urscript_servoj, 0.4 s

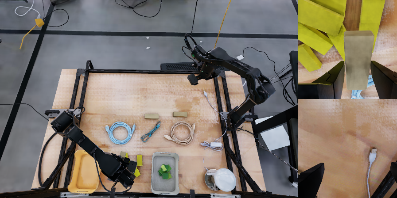R joints -51 93 73 -69 1 14, 227 -284 138, 1 0 -100, 44 -90 1, 80. L joints -38 121 92 -68 -11 66, -209 150 70, 22 -4 -98, 25 97 2, 29. Camera -298 11 1043, 41 0 -91, 2 -100 1
servoj([-0.8876, 1.6161, 1.2784, -1.2083, 0.0104, 0.2443]) # right
rq_move(0) # right
servoj([-0.6600, 2.1035, 1.6059, -1.1790, -0.1960, 1.1505]) # left
rq_move(163) # left

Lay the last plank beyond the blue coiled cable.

servoj([-0.3992, 2.0561, 1.5105, -1.1673, -0.1433, 0.8681]) # left
rq_move(206) # left
